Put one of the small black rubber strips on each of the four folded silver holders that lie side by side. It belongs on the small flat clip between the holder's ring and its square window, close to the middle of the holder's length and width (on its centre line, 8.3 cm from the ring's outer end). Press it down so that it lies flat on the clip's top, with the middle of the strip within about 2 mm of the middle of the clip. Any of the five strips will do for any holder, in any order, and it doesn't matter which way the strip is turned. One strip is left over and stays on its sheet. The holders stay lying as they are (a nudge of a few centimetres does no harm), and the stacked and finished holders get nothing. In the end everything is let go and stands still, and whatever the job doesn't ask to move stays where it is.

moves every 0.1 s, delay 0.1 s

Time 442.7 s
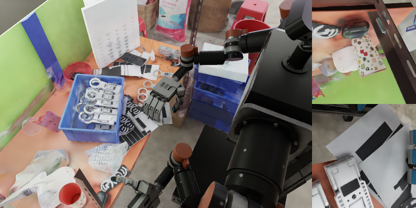C554 R515752429500599486593505536079e604703489 L459719313416533542467530410145e532716287

hold
R499500499
hold
hold
hold
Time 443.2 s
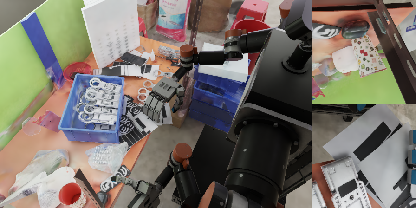C554 R515752429500599486593505536079e603703488 L459719313416533542467530410145e532716287

hold
R500499500
R500498500
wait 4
R500501500
hold
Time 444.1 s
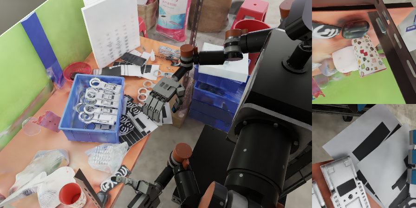C554 R515752429500599486593505536079e603703488 L459719313416533542467530410145e532716287

hold
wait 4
R500501500
R500501499500501500500
R500500498500502500500
R501501498500503500500
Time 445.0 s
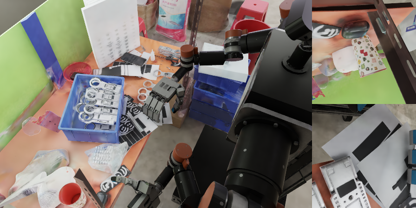C554 R515752428499599486594505534079e604704488 L459719313416533542467530410145e532716287

R501501498
R501500497500502500500
R500500497500503500500
R501501498500503500500
R501501498500503500500
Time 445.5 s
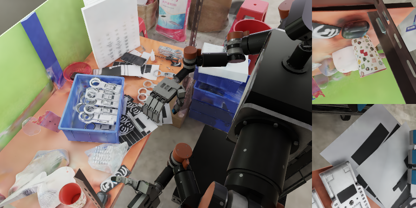C554 R515752427499599486595505530079e608706488 L459719313416533542467530410145e532716287

hold
R501500498500502500500
R500500498
R501500498500503500500
R500500498500503500500
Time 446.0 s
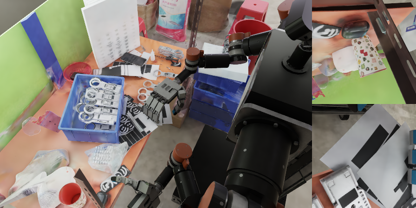C554 R515752426498599486596505526079e611708488 L459719313416533542467530410145e532716287

R501501498
hold
hold
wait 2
R500500499500502500500
hold
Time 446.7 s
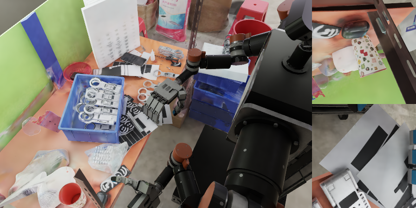C554 R515752426498599486597505524079e613710488 L459719313416533542467530410145e532716287

R501500498500502500500
R501500498500503500500
R502500498500504500500
R501500498500504500500
hold
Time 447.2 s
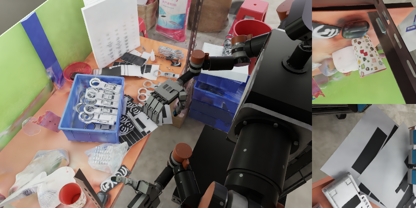C554 R516752425497599487598505519079e615711487 L459719313416533542467530410145e532716287

hold
hold
hold
hold
hold
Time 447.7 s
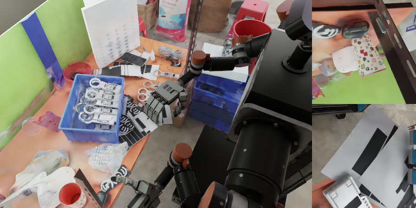C554 R516752425497599487598505519079e616712487 L459719313416533542467530410145e532716287

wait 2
R500500501500498500500
R500500502500497500500
R499499502500497500500
R499500501
R498500499
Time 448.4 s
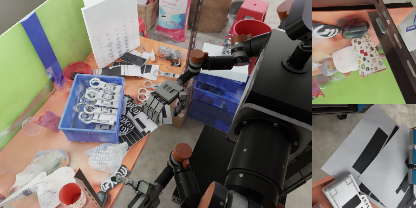C554 R516752425498599487597505522080e614711487 L459719313416533542467530410145e532716287

R498500499
R499499499
hold
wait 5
R500500500500500500495
R500500500500500500495
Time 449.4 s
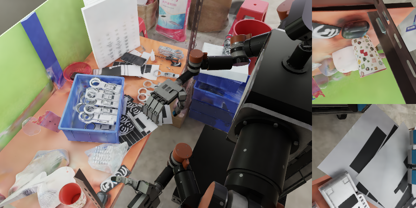C554 R515752425498599487597505522078e613710487 L459719313416533542467530410145e532716287

hold
hold
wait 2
R500499500
hold
R500499500
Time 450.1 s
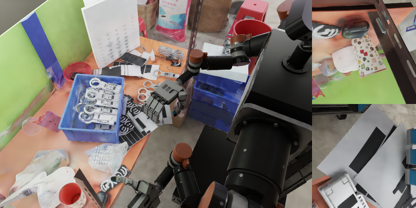C554 R515752425498599486597505522074e613710487 L459719313416533542467530410145e532716287

hold
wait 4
R500500501
R501500502
hold
hold
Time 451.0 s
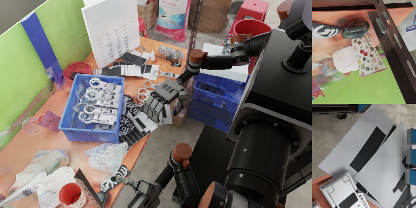C554 R515751425498599487597505522074e614710487 L459719313416533542467530410145e532716287

R501501501
hold
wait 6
R500501500
hold
R500500500500500500507
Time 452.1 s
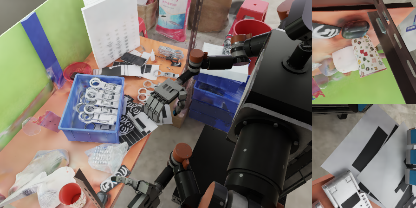C554 R515752426498599487597505522074e614710488 L459719313416533542467530410145e532716287

R500500500500500500507
hold
hold
hold
hold
R500500500500500500509
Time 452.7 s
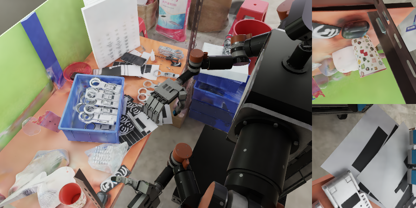C554 R515752425498599487597505522079e614710488 L459719313416533542467530410145e532716287

R500500500500500500509
hold
hold
hold
hold
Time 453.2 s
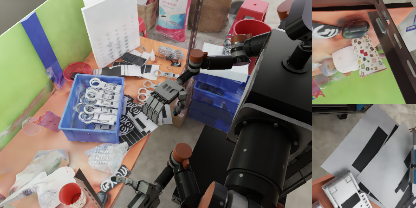C554 R515752426498599487597505522086e614710488 L459719313416533542467530410145e532716287

hold
hold
hold
hold
R500501500
hold
hold
R501501500
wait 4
R499500499500500500496
R498500499
R498499498
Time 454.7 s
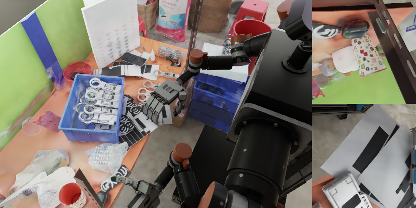C554 R515752425498599486597505522083e614710487 L459719313416533542467530410145e532716287

R499499498
R499500499
R499500499
R498499498
R498500498
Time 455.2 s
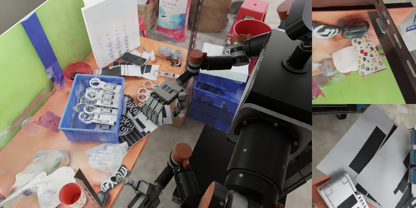C554 R515752424498599486597505522083e613710487 L459719313416533542467530410145e532716287

R499500498
R499499499
hold
hold
hold
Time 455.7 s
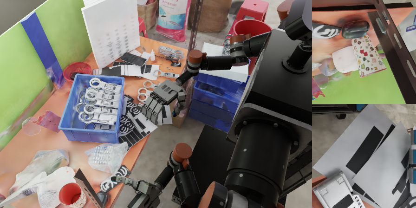C554 R514752424498599486597505522083e612710486 L459719313416533542467530410145e532716287

hold
hold
hold
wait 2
R500499500
R500499499500500500495
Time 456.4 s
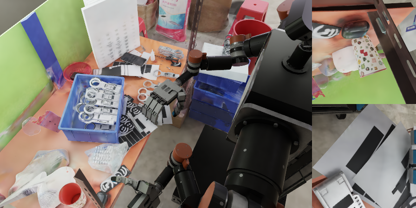C554 R514751424498599486597505522083e612710486 L459719313416533542467530410145e532716287

R499499498500500500495
R499499498
R499500499
hold
hold
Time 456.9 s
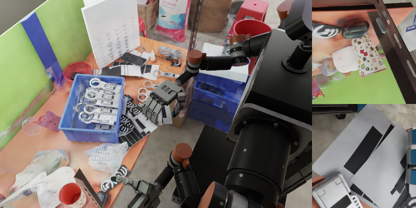C554 R514752423498599487597505522077e612709486 L459719313416533542467530410145e532716287

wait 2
R499499499
R499500498
hold
R500501500
hold
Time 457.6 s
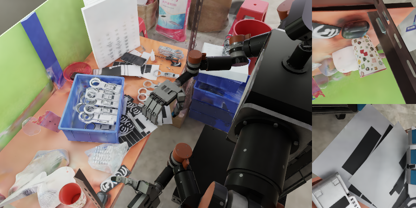C554 R514752423498599487597505522077e612709486 L459719313416533542467530410145e532716287

R499501500
hold
hold
hold
hold
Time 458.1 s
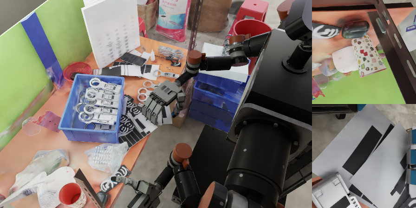C554 R513752423498599486597505522077e611709485 L459719313416533542467530410145e532716287

R500499500
R500498500
hold
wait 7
R500501500
hold
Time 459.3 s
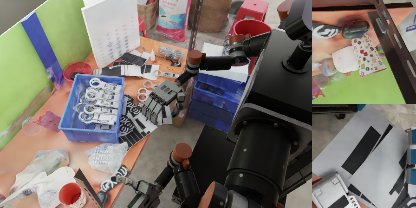C554 R513752423498599487597505522077e611709486 L459719313416533542467530410145e532716287

hold
R500501500
hold
hold
hold
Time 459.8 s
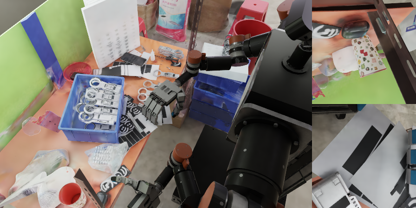C554 R513752423498599486597505522077e611709486 L459719313416533542467530410145e532716287

hold
R500499500
R500498500
R499499502500499501500
R499500502500498500500
R500499502500497500500
hold
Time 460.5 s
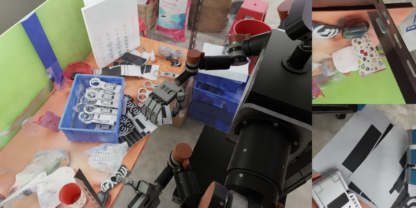C554 R513751424498599486597506525077e610708486 L459719313416533542467530410145e532716287

R499500502500499500500
R499500502500498500500
R499499502500497500500
R500499502
R500500501
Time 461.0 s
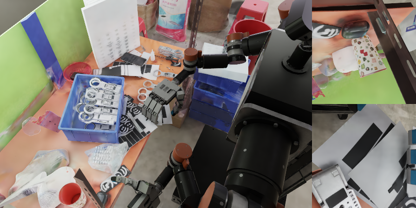C554 R513751425498599486596506528077e607706486 L459719313416533542467530410145e532716287

hold
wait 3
R500500499
R499501499
hold
hold
